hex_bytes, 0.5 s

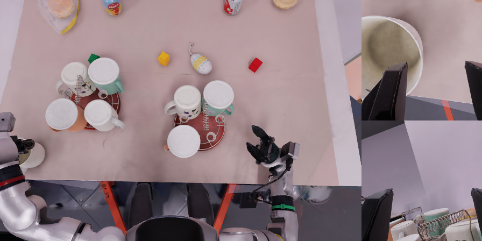R 214 658 130, -67 -57 48, 39 27 88, 55. L -433 704 113, -6 96 28, 99 2 13, 39. Camera 853, 2 97 26, 100 -2 0

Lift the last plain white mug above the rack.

8207B37D580E85A7FF57479D7928018357BD7C6868
